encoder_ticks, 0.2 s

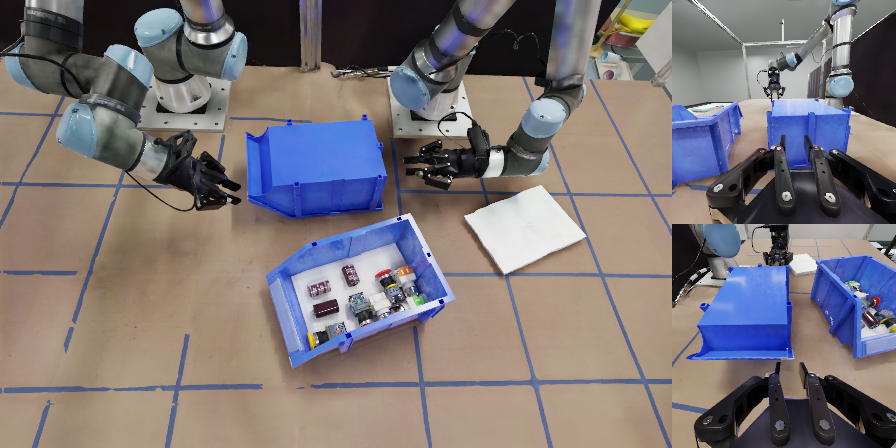R joints 77 -87 127 -113 -52 -116, 413 -161 124, -10 67 -73, 99 14 -1, 33. L joints -43 -109 -137 -108 46 176, 317 242 111, 3 -100 -6, -100 -3 0, 32. Camera 870 12 807, -49 6 -87, 2 100 6
2927,1062,3492,767,1459,728,33,1562,809,493,820,2570,4048,32

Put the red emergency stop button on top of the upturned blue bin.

3123,1004,3349,752,1266,1103,32,1562,810,498,812,2570,4048,32
